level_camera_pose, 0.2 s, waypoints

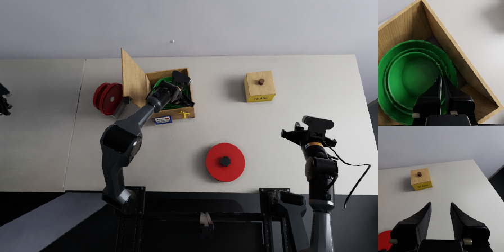R 355 777 240, 17 65 74, 98 -1 -22, 36. L -87 932 432, 14 92 37, 89 5 -46, 4. Camera 1031, -5 95 30, 100 5 0
R589694310517565574598499478036 L478733358514592537589505454004

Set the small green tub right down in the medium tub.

R589694310517565574598499478037 L478735358513592536589505455000
